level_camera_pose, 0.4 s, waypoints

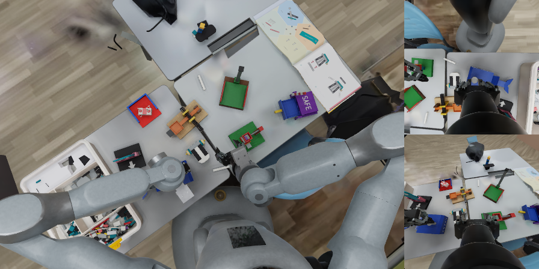R 88 1032 113, -22 84 49, 91 0 41, 66. L -78 1065 6, 5 100 2, -80 5 -59, 25. Camera 1165, 0 99 15, 100 0 0
R522758278478584549591500541066 L480766252505600502420505441025

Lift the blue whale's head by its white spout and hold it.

L477763250523597509422524441015
